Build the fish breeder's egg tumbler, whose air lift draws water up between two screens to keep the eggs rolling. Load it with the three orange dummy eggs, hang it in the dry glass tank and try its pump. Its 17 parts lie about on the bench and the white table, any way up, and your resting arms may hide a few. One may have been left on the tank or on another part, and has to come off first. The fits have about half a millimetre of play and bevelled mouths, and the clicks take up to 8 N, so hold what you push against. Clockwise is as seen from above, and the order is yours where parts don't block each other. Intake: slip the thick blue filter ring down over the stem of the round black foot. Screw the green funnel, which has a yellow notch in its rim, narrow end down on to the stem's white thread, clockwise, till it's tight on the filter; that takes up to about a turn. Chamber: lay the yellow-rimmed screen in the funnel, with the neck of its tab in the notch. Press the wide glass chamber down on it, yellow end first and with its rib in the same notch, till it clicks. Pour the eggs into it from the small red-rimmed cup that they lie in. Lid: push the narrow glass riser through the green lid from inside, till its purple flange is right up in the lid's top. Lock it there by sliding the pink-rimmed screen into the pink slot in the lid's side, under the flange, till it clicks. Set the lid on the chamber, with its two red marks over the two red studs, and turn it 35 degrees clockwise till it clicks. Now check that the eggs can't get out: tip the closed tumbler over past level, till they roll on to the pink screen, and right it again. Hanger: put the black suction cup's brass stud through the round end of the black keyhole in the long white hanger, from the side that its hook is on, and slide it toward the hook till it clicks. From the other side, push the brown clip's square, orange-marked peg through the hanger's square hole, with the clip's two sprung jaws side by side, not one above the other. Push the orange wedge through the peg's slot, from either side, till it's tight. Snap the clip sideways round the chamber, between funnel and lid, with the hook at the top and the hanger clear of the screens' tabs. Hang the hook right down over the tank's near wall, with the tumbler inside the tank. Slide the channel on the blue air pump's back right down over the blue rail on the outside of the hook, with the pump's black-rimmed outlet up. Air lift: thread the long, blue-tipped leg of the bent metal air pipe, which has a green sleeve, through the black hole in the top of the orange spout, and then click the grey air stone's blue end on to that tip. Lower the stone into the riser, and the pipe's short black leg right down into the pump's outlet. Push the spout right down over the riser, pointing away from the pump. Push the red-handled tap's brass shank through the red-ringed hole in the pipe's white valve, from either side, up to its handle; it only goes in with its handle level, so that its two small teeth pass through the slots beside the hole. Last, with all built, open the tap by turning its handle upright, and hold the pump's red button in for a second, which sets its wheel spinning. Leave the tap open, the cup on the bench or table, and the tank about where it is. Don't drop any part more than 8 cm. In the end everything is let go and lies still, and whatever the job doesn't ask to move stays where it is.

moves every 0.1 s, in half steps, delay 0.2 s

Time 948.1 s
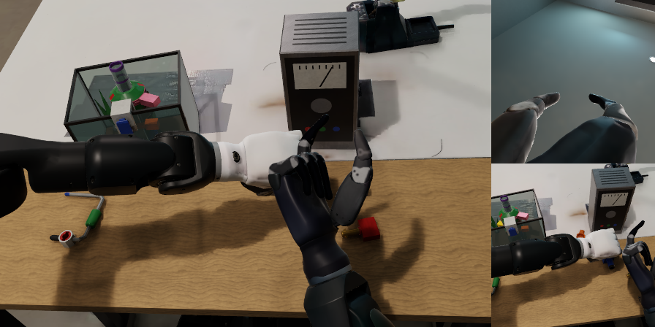C550 R512617350553448567421497561037e537659257 L495662366521596521598479499030e406611343

L513512495504502503500
L513512495
L513510495503504501500
L506508499
L502504499
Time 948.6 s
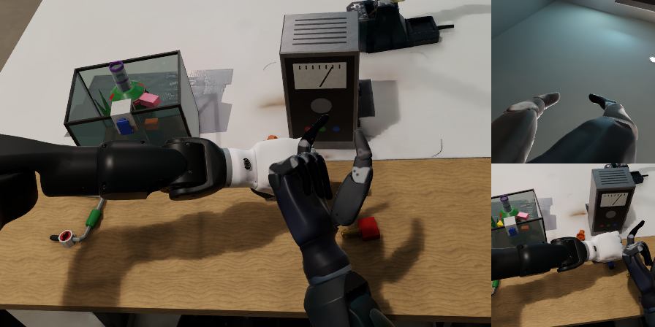C550 R512617350553448567421497561037e537659257 L498665365520595523598480497030e409612343

hold
hold
L500508500
L502512499
L502520499
L504524500
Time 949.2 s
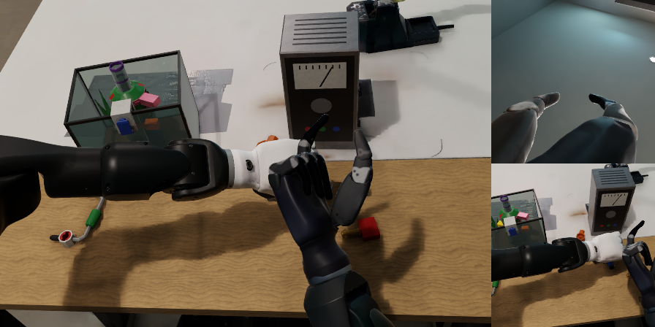C550 R512617350553448567421497561037e537659257 L498666365520595523598480497030e410613342

L503522501
L502518499
L502516499
L502518499
L502518499
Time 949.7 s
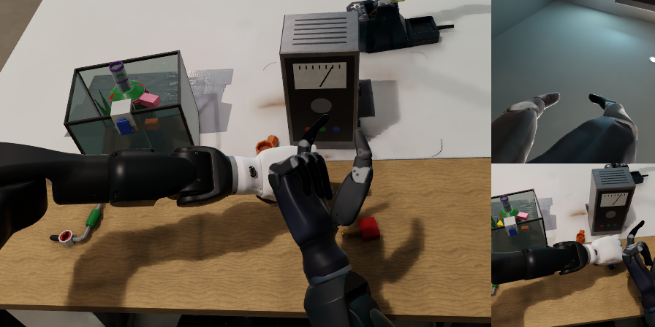C550 R512617350553448567421497561037e537659257 L499670366520595523598480497030e411616341

L502516499
L502514499
L502508499
L502504499
L502502499501502502468
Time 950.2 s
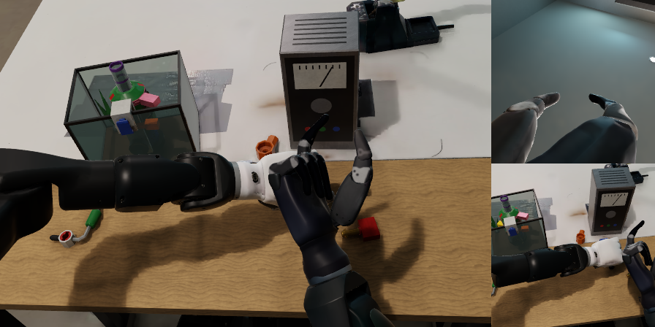C550 R512617350553448567421497561037e537659257 L499673366520595523598480497030e412617341

L502502499501502502467
L502500499501500502486
L500500500500500500485
L502498499500500500485
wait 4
L499492498
L500484500
L496466500499500498490
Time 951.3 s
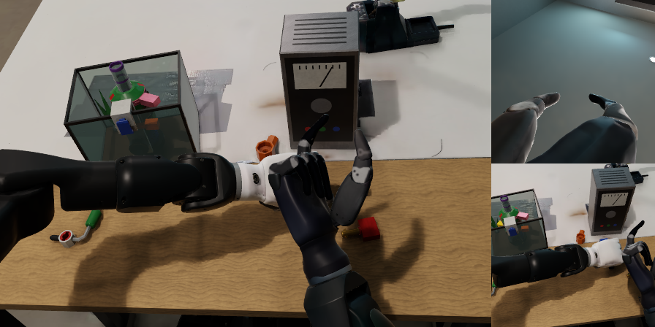C550 R512617350553448567421497561037e537659257 L500673366519595523598481496019e412617341

L494448501497498495490
L481442503491494487490
L471446501484492482490
L457462500477488478490
L450472499476486476490
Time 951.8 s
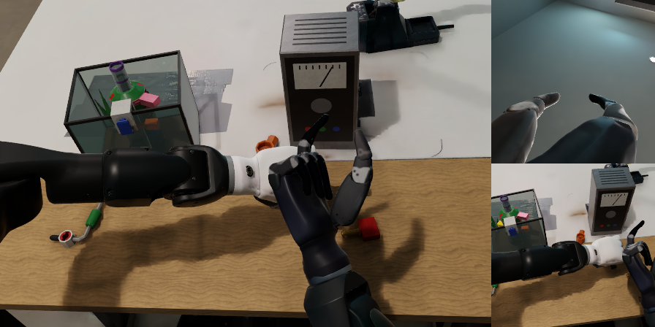C550 R512617350553448567421497561037e537659257 L498666362523596517597477498019e408615342

L447478498474484475490
L449478497473484474490
L451476501474484473490
L450478504474484473490
L449478506475482475490
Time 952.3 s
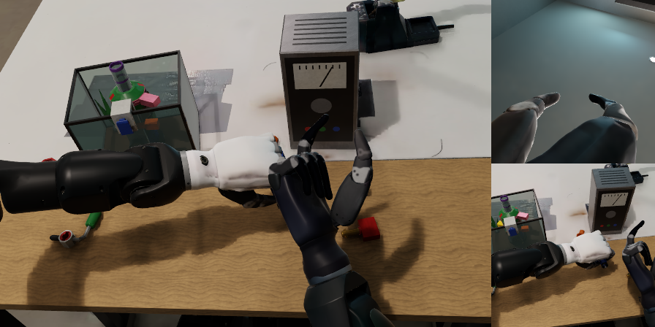C550 R512617350553448567421497561037e537659257 L488659360544590498589457517019e391619339

L448476505475480475490
L448476505475480475490
L447476507475480475490
L447476510475478475490
L447474510475478475490
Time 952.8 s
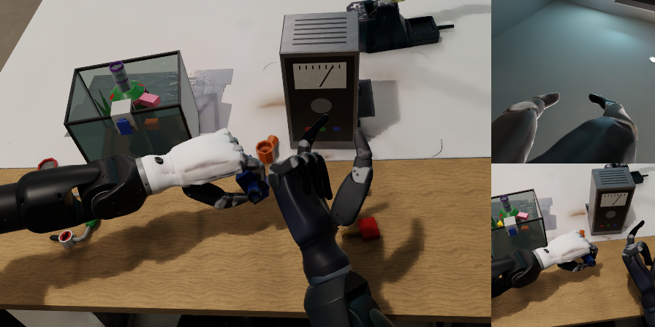C550 R512617350553448567421497561037e537659257 L478653359563576486574446540019e378625333

L447476510475478475490
L446476513476476476490
L447476515477476478490
L448474514477476478490
L449474515478476480490
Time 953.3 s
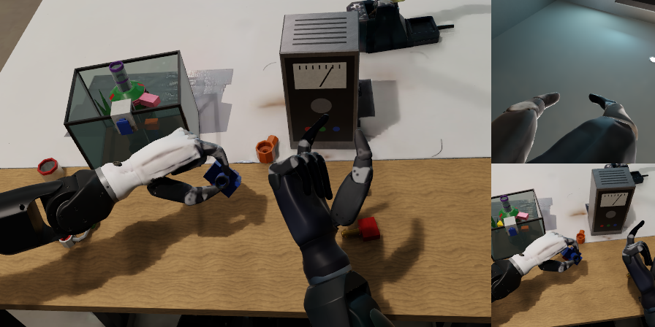C550 R512617350553448567421497561037e537659257 L467647361580558484553444564019e367630325

L449474515478476480490
L448472518478474480490
L448472521479474482490
L446470522479474482490
L447468523477472483490
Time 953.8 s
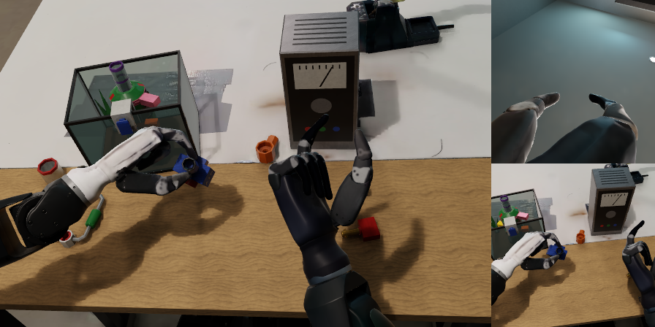C550 R512617350553448567421497561037e537659257 L458642364590542491531452582019e361633319

L448468525478472484490
L449468527479474486490
L448466530479474486490
L447464532480472488490
L448462534478472489490e469436523
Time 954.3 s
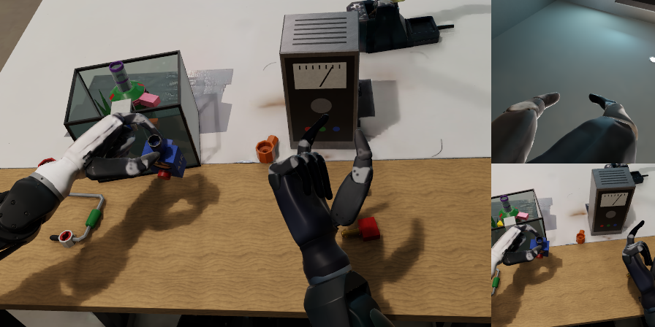C550 R512617350553448567421497561037e537659257 L446634370596528506503472596019e355632315

L449464536480474492490
L466460529495484498490
L474462527497488499490
L474474527490488498490e488448520
L473474530492486497490
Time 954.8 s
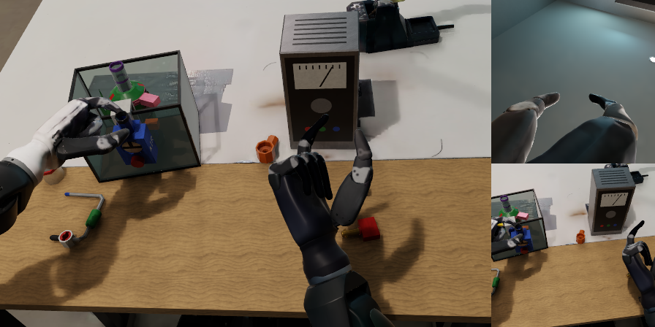C550 R512617350553448567421497561037e537659257 L437630376595524519484489598019e351623317

L475468529496488497490
L484478517499492498490e491462514
L486486516500494500490e493460513
L484488517498494501490
L483486520499492498490
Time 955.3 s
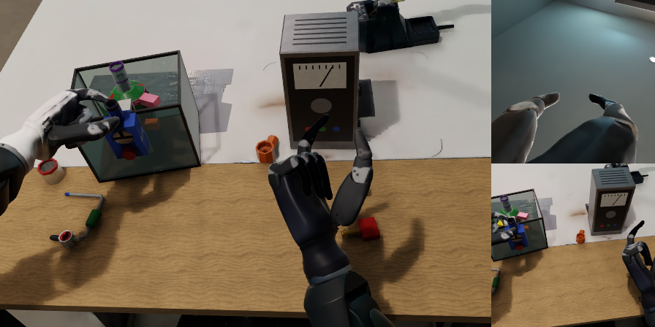C550 R512617350553448567421497561037e537659257 L434628380594524523477498597019e349616321

L485488519499492498490
L487490514e495462512
L491494509e495458512
L491496509
L492492511
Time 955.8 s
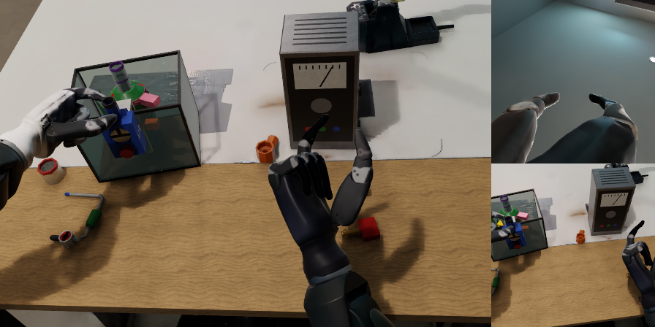C550 R512617350553448567421497561037e537659257 L432629382594524526473501596019e349611322

L493492508e499486503
L496488505
L494486505
L495486507
L495488507
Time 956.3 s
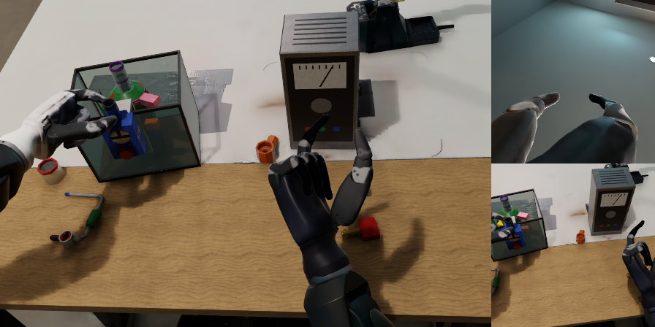C550 R512617350553448567421497561037e537659257 L432629383593525526473501596019e348608323

L496490505
L496494502
hold
hold
hold
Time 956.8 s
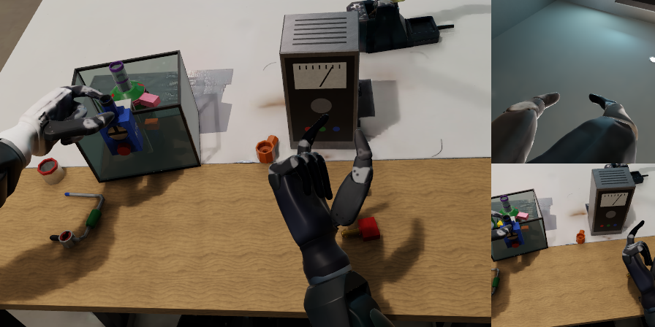C550 R512617350553448567421497561037e537659257 L431628383593524527472500596019e348607324

L500498504
L499498507498498501490
L501498511
L502500512e507472514
L503504510e506470515
L501504506
L497506504
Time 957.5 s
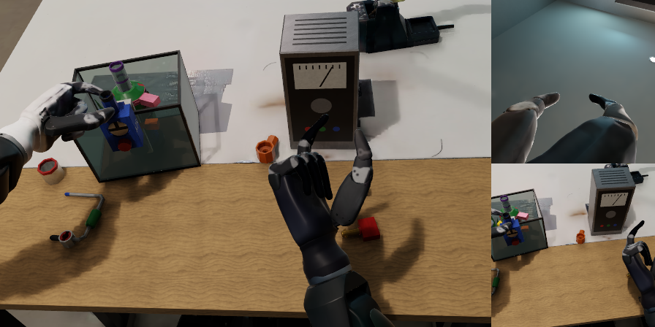C550 R512617350553448567421497561037e537659257 L431628385593524527472501596019e349605325

L499512498
L499516498e503492505
L499518498e503492505
L500516500
L500512500
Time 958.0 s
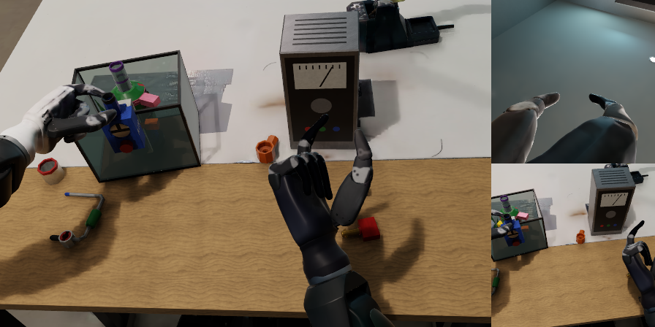C550 R512617350553448567421497561037e537659257 L431630385593524528471501596019e350603326

L502510499
L499512498
L500510500
L500508500
L500506500
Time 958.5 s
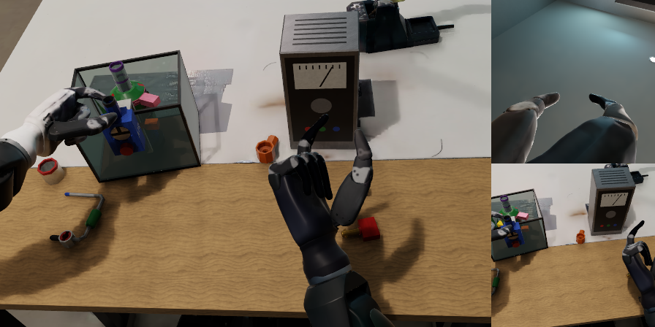C550 R512617350553448567421497561037e537659257 L431631386593524528471500596019e350603326

L500508500
L500506500
L500504500
L500504500
L500504500
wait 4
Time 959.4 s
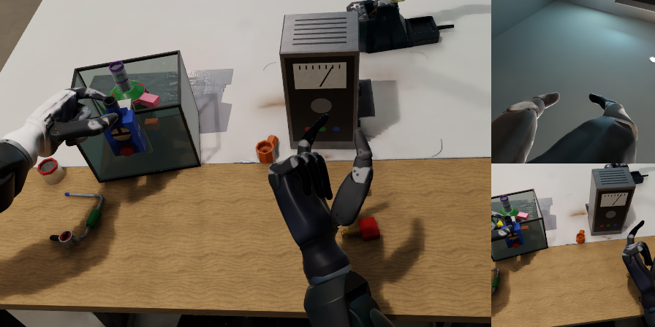C550 R512617350553448567421497561037e537659257 L431631386593524528471500596019e350603326

hold
L500502500
L500506500
L499512498497500499490
L498516501
L498520501
L499518498
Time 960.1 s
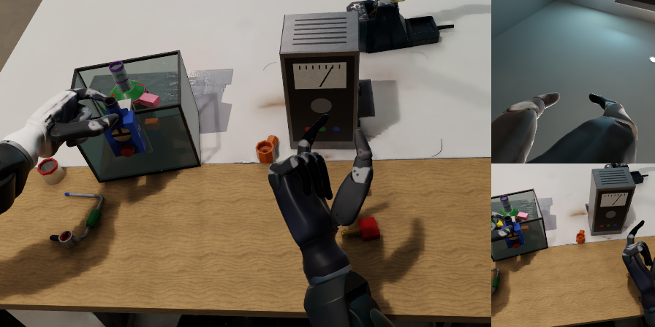C550 R512617350553448567421497561037e537659257 L431632386593524528471501596019e350604326

L499512498
L497510499
L499506498
L499504498
hold
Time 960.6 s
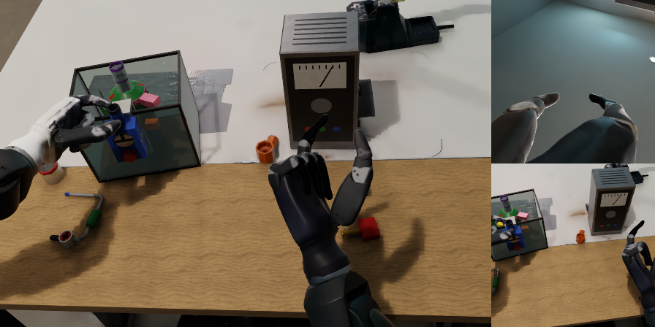C550 R512617350553448567421497561037e537659257 L431635386593524528471501596019e350605326

hold
L497502499499500498517
L500502500499500498517
L500502500499500498510
hold
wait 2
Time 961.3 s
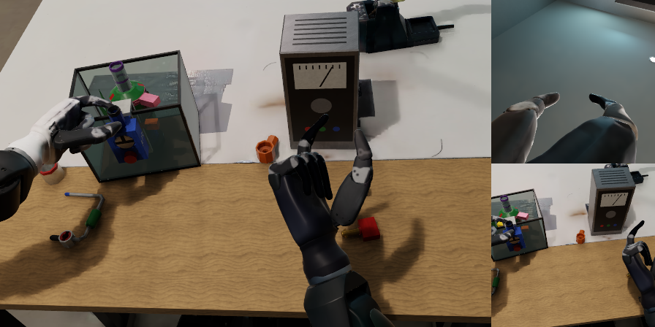C550 R512617350553448567421497561038e537659257 L431636386593523528471501596026e350606326

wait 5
Re502500499
R502498499501500497500e500500500
R502496499503502496500e501500502
R502492499504506495500e498500505
R503488501505506493500e497500506
R504486503506508490500e497500508
R504482503510510488500e495500512
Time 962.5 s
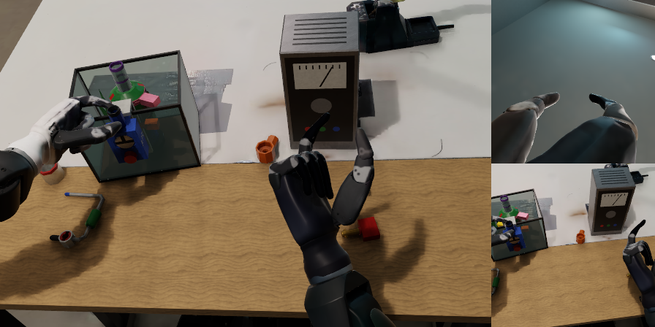C550 R512615349553445564422498563038e536659258 L431635386593523528471501596026e350606326

R504480503509512486500e495500512
R505478502510512485500e494500514
R505474502512514485500e494500514
R504474503514516484500e493500517
R503470501514516484500e491498518
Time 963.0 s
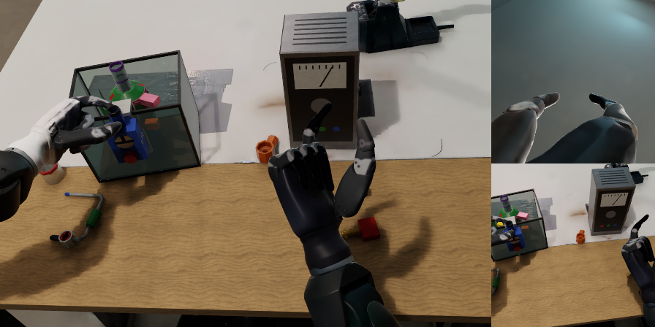C550 R513612350551434555428503570038e535659260 L431635386593523528471501596026e350606326

R503470501515518481500e491498518
R500468500516520478500e490498519
R498468501516520478500e491498521
R497468499516520478500e489498522
R495468498517522477500e489498522
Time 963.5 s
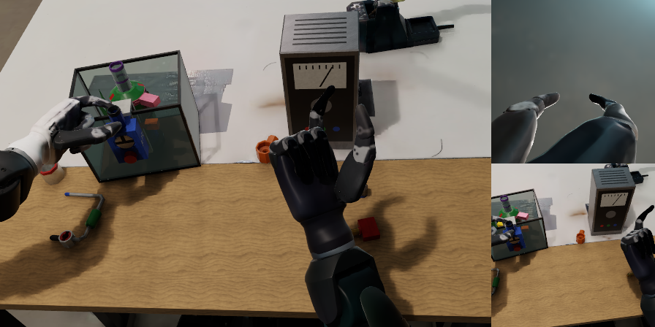C550 R513604350544418536442505581038e533659264 L431636386593523528471501596026e350606326

R492466497518524475500e488496524
R488466499518524475500e487496527
R486468499520524474500e487496527
R481470499519526472500e485496528
R479470500519526472500e485494528
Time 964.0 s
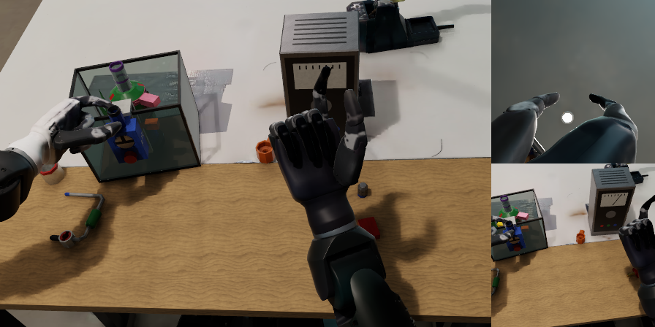C550 R511597349527405514461502592038e531658269 L431636386593523528471501596026e350606326

R475472500519526472500e485494528
R471474501520526469500e484494529
R468476503520526469500e484492529
R465480507520526469500e482492530
R461484507519526467500e482490530
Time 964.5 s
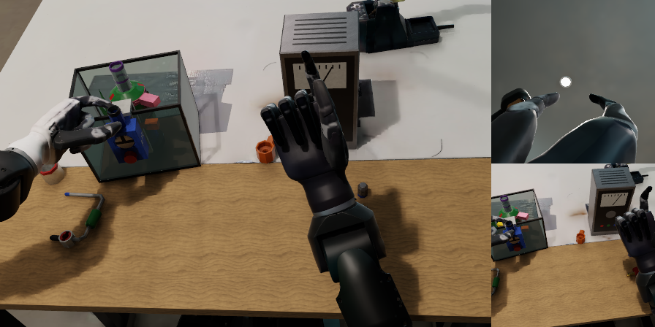C550 R505591349499400494484494599038e527657275 L431636386593523528471501596026e350606326

R460486510519526467500e482490530
R457490513518526466500e482490530
R455494517518526466500e482488530
R454498520518526466500e480488531
R451502523517524464500e480488531
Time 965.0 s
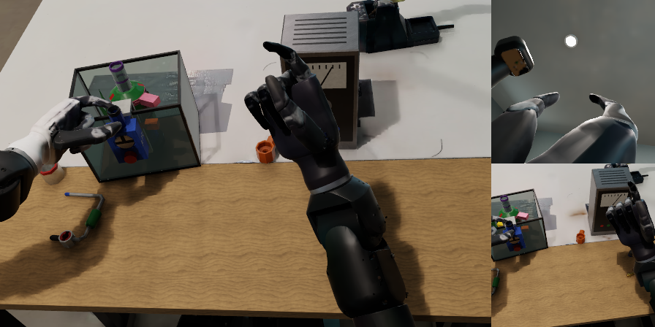C550 R495589351468407483502482598038e524655281 L431636386593523528471501596027e350606326

R450506526514524463500e480486531
R451510531514524463500e479486529
R452514534514524463500e477484530
R452518537514522461500e477484530
R452522539512520462500e477484530
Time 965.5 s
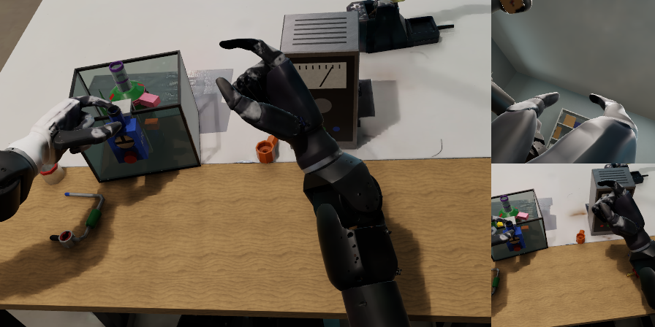C550 R482593358431430484515464592038e519652288 L431636386593523528471501596027e350606326

R454526542511520460500e479482529
R456530546510520459500e478482527
R459534546508520460500e478482527
R462536547506518461500e477482526
R465540545506516461500e477482526
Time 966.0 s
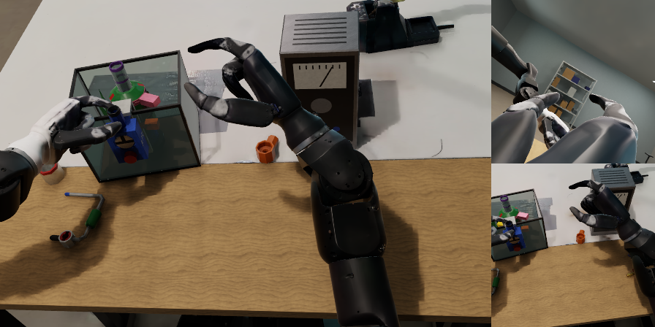C550 R472601368409459494516451586038e514649293 L431636386593523528471501596027e350606326

R470542545505516461500e476480524
R472546546504514460500e476480524
R474548545501512459500e476480524
R478548543501512459500e476480524
R483548541501512459500e477480521
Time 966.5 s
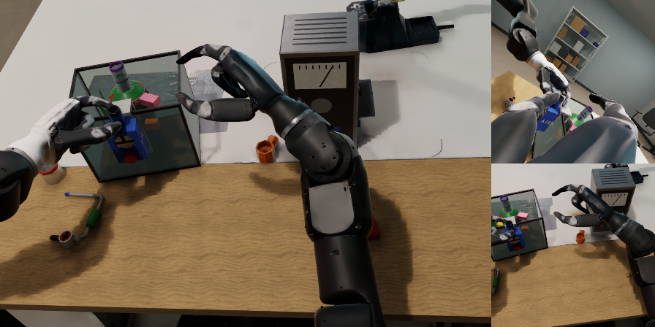C550 R465615381401501510508444582038e509645299 L431636386593523528471501596027e350606326

R486550539499510460500e476480519
R490550537497510461500e476480519
R493550533496508462500e478480518
R497550529496506462500e477480517
R501550527496506462500e477480517
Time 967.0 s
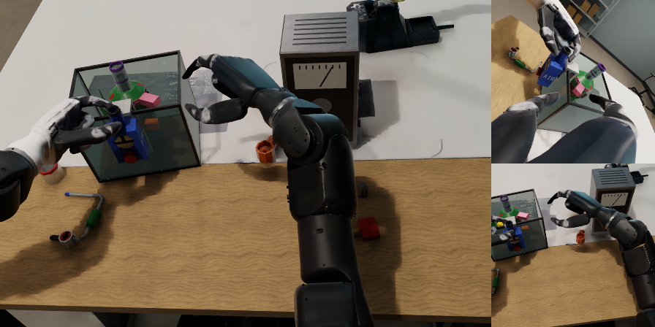C550 R463630391410539520495445583038e504640303 L431636386593523528471501596027e350606326

R501546524497506463500e478480514
R503544519495504464500e478480514
R507544517494504463500e478480514
R510540515494504463500e480480513
R510536511493502465500e479480511
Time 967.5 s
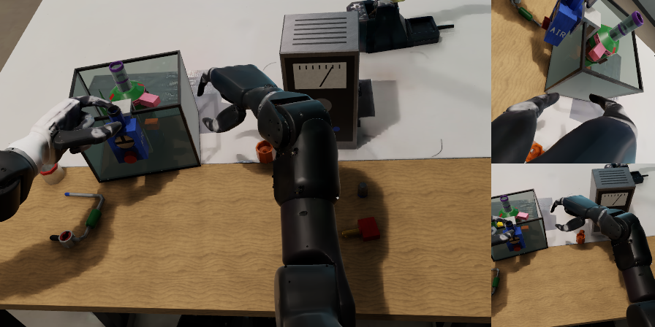C550 R466644397431569523483454587038e499636307 L431636386593523528471501596027e350606326

R511534508494502467500e479482511
R513532507492502468500e481482510
R514530504492502468500e481482510
R516524501493500470500e481482508
R515522499493500470500e481484508
